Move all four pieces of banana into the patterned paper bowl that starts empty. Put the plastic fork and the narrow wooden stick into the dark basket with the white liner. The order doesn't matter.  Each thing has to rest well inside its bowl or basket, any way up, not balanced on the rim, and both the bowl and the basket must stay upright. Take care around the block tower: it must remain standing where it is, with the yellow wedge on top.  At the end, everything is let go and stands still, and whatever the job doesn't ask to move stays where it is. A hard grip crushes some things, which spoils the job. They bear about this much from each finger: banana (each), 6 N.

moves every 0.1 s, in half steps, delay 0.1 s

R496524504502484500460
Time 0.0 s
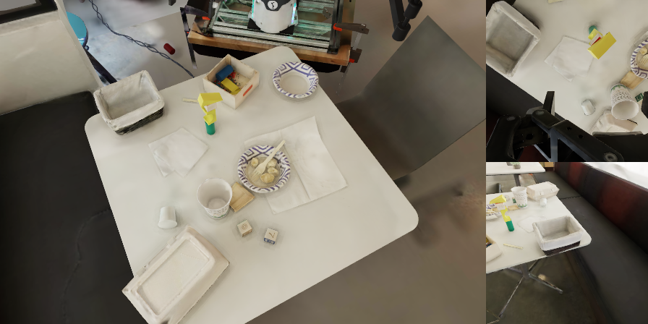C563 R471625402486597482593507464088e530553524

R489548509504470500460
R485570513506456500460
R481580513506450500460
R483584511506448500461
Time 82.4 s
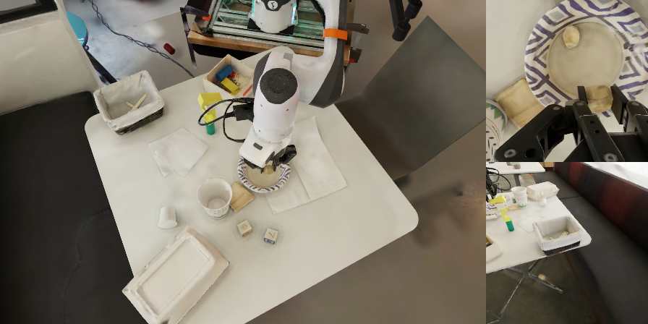C563 R516706348500600500599500515030e532578448

hold
hold
hold
hold
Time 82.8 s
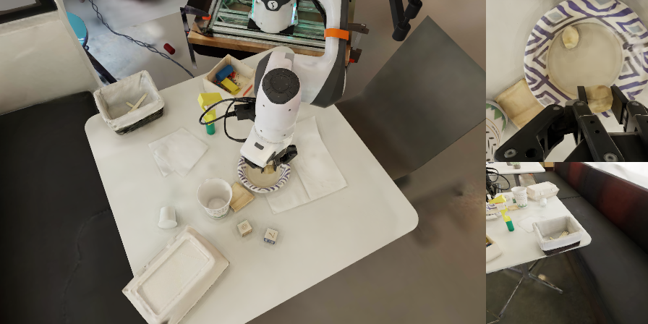C563 R516706348500600501599500514030e533578448

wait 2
R508498529500510500500
R516498557500518500500
R518498561500518500500
R523496576498522500500
R524494584496526500500
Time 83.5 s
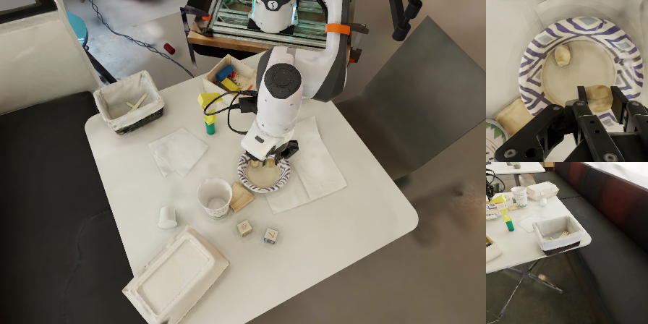C563 R519706355500600503600500506030e534574451

R523494594496530500500
R519494574494522500500
R519492576494522502500
R518492580494526502500
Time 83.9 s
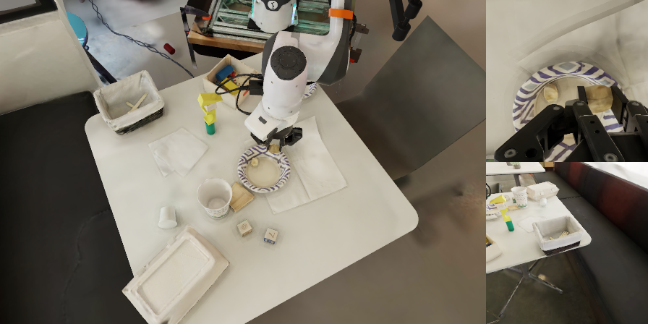C563 R521706366500600503600500494030e535569457

R521494590494528502500
R519492570494522500500
R519492574494522500500
R519490576494526500500
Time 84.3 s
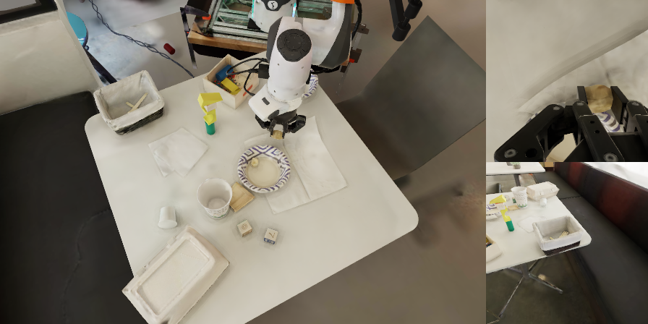C563 R525706378500600503598500480030e535564465

R520490586494530502500
R517490567494522500500
R519488570494522500500
R519488572494526500500
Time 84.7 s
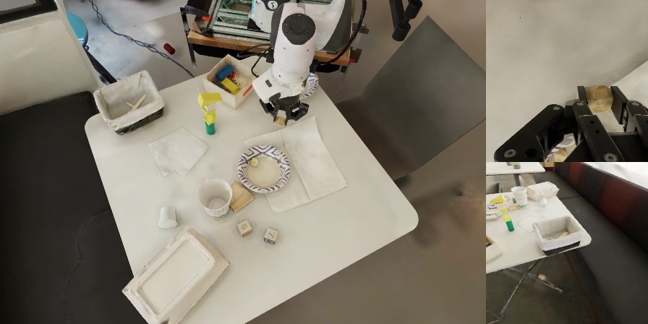C563 R528706390500600503595501468030e534560472

R520490582494530500500
R517490563494522500500
R519488568492524499500
R519486570492526499500
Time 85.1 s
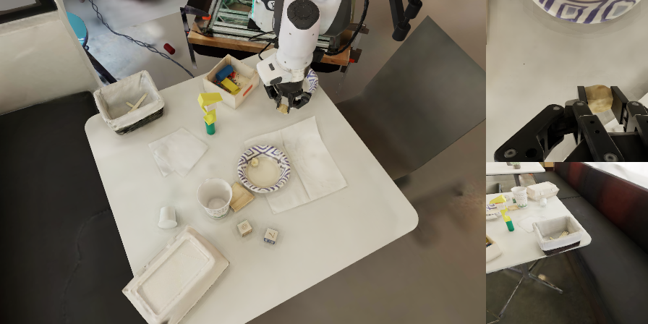C563 R531707402499600504590502456030e532557479

R522488580492530499500
R520488562492522497500
R521486564492524495500
R521486566492526495500
